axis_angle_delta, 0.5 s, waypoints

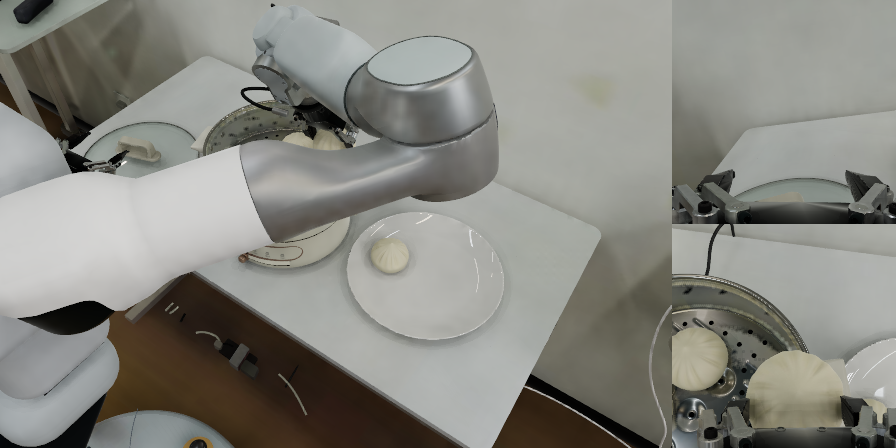R 541 -117 273, 42 5 -91, 16 -99 2, 68. L 366 347 160, 94 27 -22, 22 -95 -23, 90. Camera -96 -581 966, 53 38 -76, 58 -81 0

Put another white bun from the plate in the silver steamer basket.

right position: -0.6 5.3 -4.4; rotation: 0.53 -0.11 0.84 1.5; gripper: 5.7
